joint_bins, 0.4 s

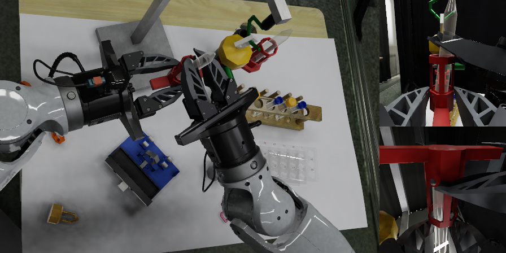R joints -108 -53 58 -117 -166 29 13, 380 -54 367, 82 47 33, -50 87 -1, 14. L joints 73 -47 -43 -99 -41 -10 -35, 380 -46 300, 26 -96 0, -96 -26 0, 29. Camera 149 203 924, 22 -38 -90, -10 -93 37

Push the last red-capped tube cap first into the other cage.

129 129 126 128 127 128 131 87 128 128 128 128 128 128 128 2
